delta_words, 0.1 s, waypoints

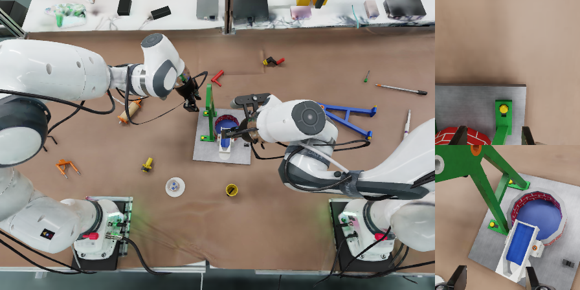R 38 690 281, -38 88 28, 91 30 29, 58. L -107 820 473, 26 96 -5, 9 3 100, 52. Camera 930, -3 94 33, 100 3 0

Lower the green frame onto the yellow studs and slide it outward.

R right 0 tipaway 0 open 1 L right 6 down 11 away 5 tipaway 1 close 1
